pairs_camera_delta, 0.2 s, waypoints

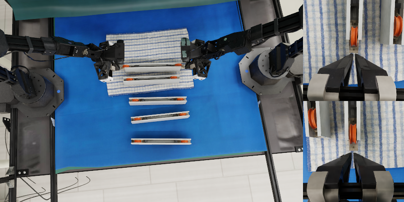R 149 -143 974, -44 20 87, -2 -98 22, 2. L -142 -138 975, 45 18 87, 2 98 -22, 2. Camera 959, -1 -21 -98

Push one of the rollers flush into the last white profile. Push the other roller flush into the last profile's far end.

R: position x=-11 y=+0 z=+0 rotation rx=+0.1 ry=-0.3 rz=-0.1 grip=+1 | L: position x=+11 y=+1 z=+1 grip=-1
